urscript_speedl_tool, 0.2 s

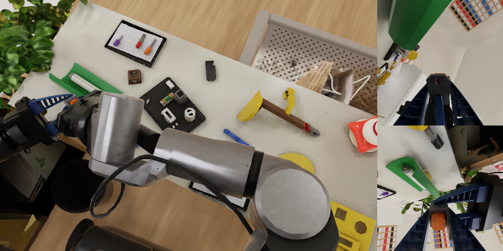R -264 611 237, -54 71 45, -74 -13 -66, 29. L -272 618 239, 87 -2 49, -37 -69 62, 33. Camera 758, 0 96 29, 100 0 0

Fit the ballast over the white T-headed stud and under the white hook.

speedl(in_tool([0.004, 0.007, 0.002, 0.00, 0.00, 0.00]), a=5) # right
rq_move(255) # right
speedl(in_tool([0.000, 0.000, 0.000, 0.00, 0.00, 0.00]), a=5) # left
rq_move(145) # left
